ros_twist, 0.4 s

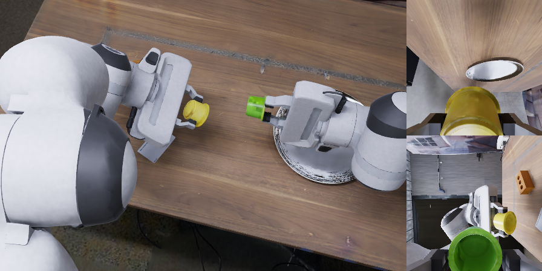R 487 34 257, -3 100 -1, -2 -1 -100, 49. L 486 186 182, 0 -91 -42, 100 0 2, 45. Camera 76 66 1042, 38 9 -92, 24 -97 0

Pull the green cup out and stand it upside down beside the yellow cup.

right_twist: {linear: {x: 0.001, y: -0.001, z: -0.008}, angular: {x: 0.15, y: -0.01, z: 0.00}}
right_gripper: {position: 0.048}
left_twist: {linear: {x: -0.007, y: 0.017, z: -0.071}, angular: {x: 0.69, y: 0.01, z: 0.00}}
left_gripper: {position: 0.042}
